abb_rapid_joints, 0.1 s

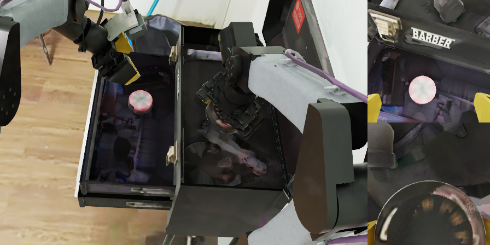R joints 5 88 57 -42 7 51, 322 -224 79, 31 -10 -95, -71 -68 -16, 81. L joints -17 130 107 -46 44 52, 452 -25 93, 4 -74 -67, -98 -17 12, 82. Camera -121 -3 700, 55 -17 -82, -9 -99 14
T_ROB_R: MoveAbsJ [4.8,87.6,57.2,-42.1,7.1,51.3], vmax, fine, tool0;
T_ROB_R: g_MoveTo 80.6;
T_ROB_L: MoveAbsJ [-16.5,129.9,106.6,-45.9,44.3,52.1], vmax, fine, tool0;
T_ROB_L: g_MoveTo 82.5;

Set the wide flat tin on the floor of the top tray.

T_ROB_R: MoveAbsJ [4.2,86.3,51.9,-35.3,19.1,46.7], vmax, fine, tool0;
T_ROB_R: g_MoveTo 68.6;
T_ROB_L: MoveAbsJ [-18.6,134.3,108.0,-48.6,36.2,57.2], vmax, fine, tool0;
T_ROB_L: g_MoveTo 82.3;
